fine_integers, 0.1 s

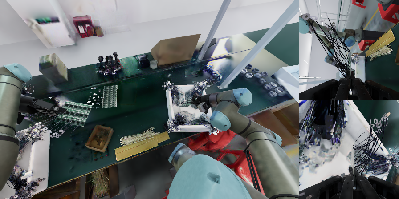R 405 -396 140, 50 18 -85, 80 30 53, 3. L 492 308 316, -42 -88 -22, 10 20 -97, 3. Camera 151 -2 779, 49 -18 -85, -33 -94 0
40491,-39587,14008,15720,22551,6370,335,49237,30828,31633,-4998,-22054,17587,328

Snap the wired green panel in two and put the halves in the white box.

40415,-39493,12218,15734,22558,6384,0,49235,30826,31623,-5003,-22051,17593,27
